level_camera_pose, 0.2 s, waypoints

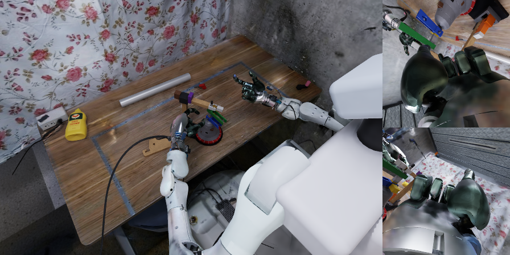R 231 711 804, -50 -84 19, 77 -54 -34, 63, tips 36 -121 246, 38 -199 247, 37 -138 147, 59 -137 142, 72 -143 123. L 40 800 639, 73 39 56, -58 -8 81, 32, tips -34 150 231, -31 192 229, -9 153 138, 12 156 132, 27 165 118. Camera 1002, 0 81 59, 100 0 0
R558678451450416519577446466063t500500500i500500500m500500500r500500500l500500500 L510700410573539556442492581032t500500500i500500500m500500500r500500500l500500500

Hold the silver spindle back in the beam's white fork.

R558678451450416519577446466066 L511705412574528561436499577034
